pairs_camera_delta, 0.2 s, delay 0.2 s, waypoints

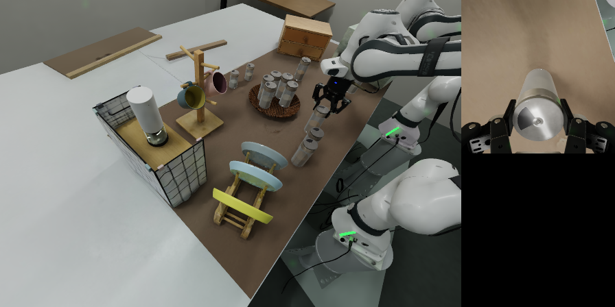R 715 -430 999, -8 57 82, 37 78 -51, 57. L 377 -173 761, -9 60 79, -62 -66 43, 57. Camera 619, 11 -58 -81

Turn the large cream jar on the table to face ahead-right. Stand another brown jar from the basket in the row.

R: position x=+19 y=+26 z=+4 rotation rx=-0.9 ry=+0.7 rz=+4.5 grip=-40 | L: position x=+15 y=+38 z=-15 rotation rx=+2.7 ry=-7.4 rz=-8.5 grip=-40
